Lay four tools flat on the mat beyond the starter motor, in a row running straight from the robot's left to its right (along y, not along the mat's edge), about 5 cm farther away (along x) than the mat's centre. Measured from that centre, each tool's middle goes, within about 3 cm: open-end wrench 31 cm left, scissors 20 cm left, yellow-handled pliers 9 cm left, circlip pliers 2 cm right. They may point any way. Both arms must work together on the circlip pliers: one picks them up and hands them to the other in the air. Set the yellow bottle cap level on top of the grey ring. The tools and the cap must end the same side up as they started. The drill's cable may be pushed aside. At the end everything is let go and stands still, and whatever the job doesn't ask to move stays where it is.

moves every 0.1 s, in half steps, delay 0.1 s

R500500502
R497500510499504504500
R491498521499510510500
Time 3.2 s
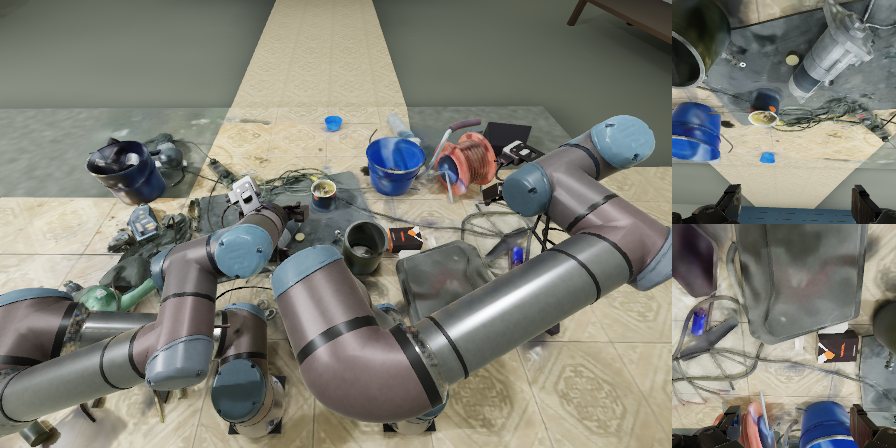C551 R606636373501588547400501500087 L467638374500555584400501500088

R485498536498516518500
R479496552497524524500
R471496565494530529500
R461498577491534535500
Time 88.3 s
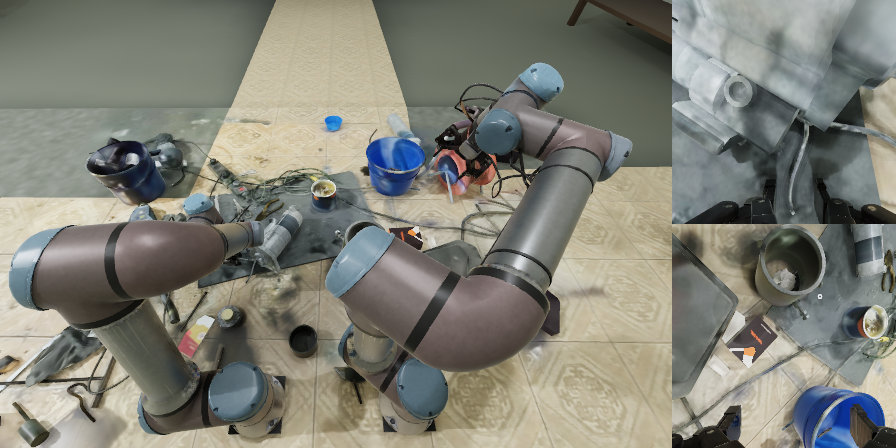C551 R581639411477592533430461559087 L409738394512599501512500401034

hold
hold
R500500500500500500460 L500500502500500500467
R500500500500500500460 L500500502500500500467
R500500500500500500460 L500500500500500500467
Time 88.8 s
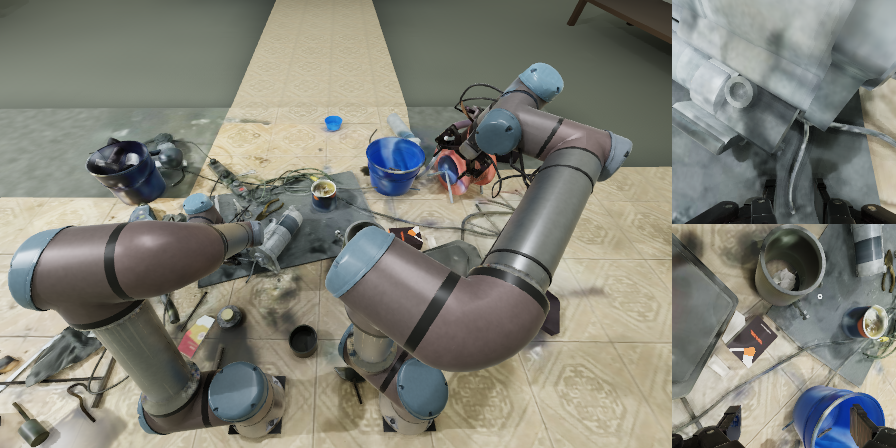C551 R581639411477592533430461559087 L409737394512599501512500401034

hold
R500500500500500500463 L500500500500500500477
R500500500500500500479 L500500500500500500490
R500500500500500500493 L500500500500500500490
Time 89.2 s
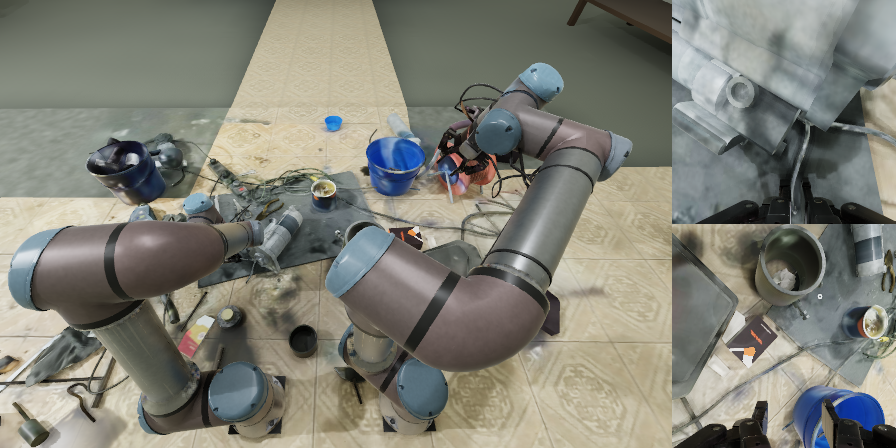C551 R581639411477592533430461559047 L409737394512599501512500401011

R500500500500500500493 L500500500500500500490
hold
hold
hold
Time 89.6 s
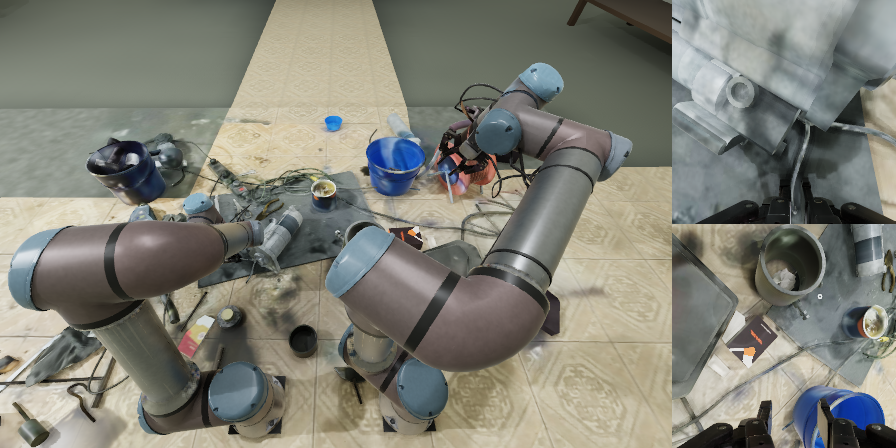C551 R581639411477592533430461559041 L409737394512599501512500401011

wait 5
L496498497
L491496493
L483496490
L478494485
L472496482
L470496480
L469496478
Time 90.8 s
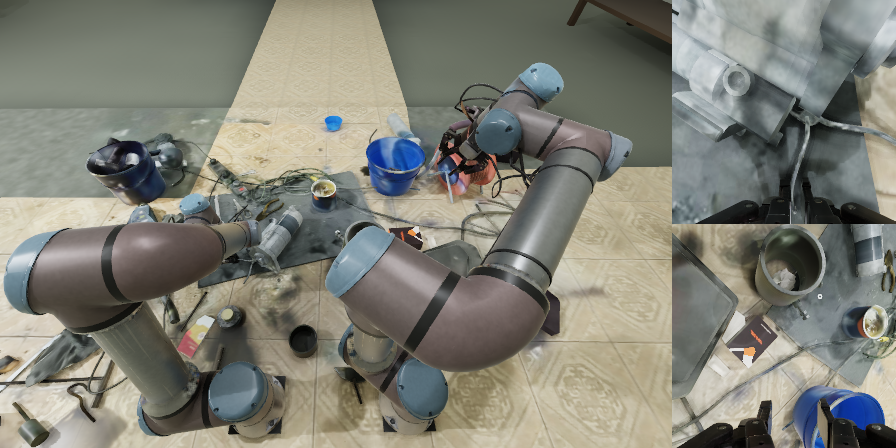C551 R581639411477592533430461559041 L407737393512599501512500401011

L469496478
L469488478
L471480478
L470472482
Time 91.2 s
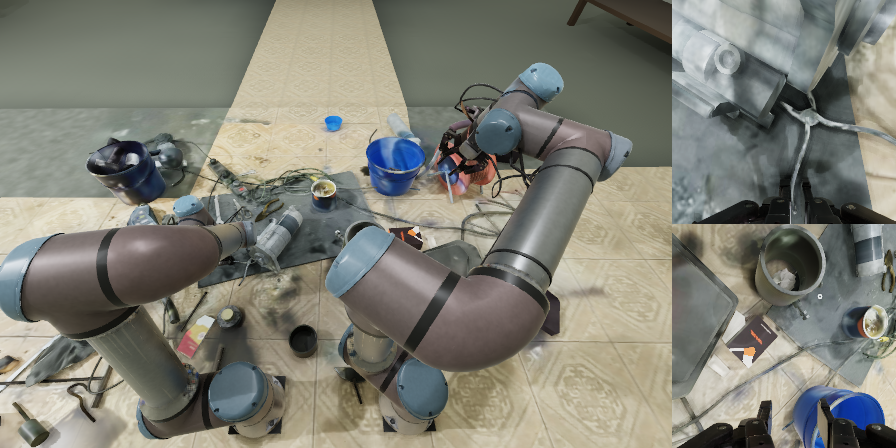C551 R581639411477592533430461559041 L404736391512599501512500401011

L472466484500496500490
L473462488
L473458490500494500490
L473458490500494500490
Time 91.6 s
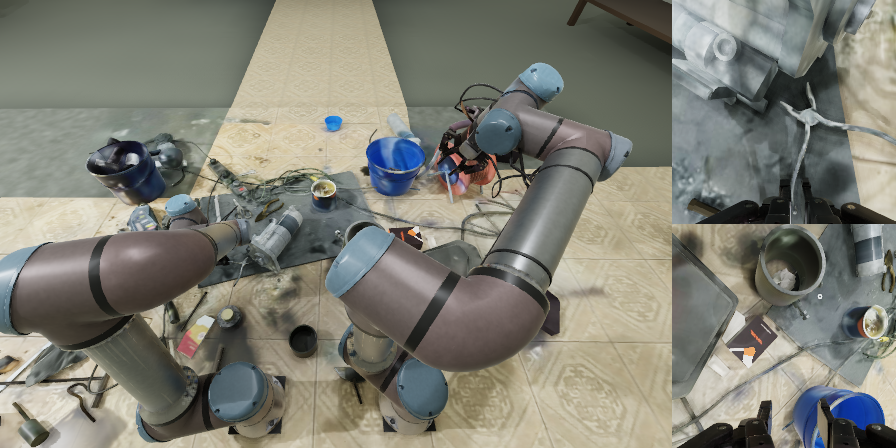C551 R581639411477592533430461559041 L400732388512599501514500401011

L475456493500492500490
L478454497500492500490
L480452499500490500490
L482452502500490502490
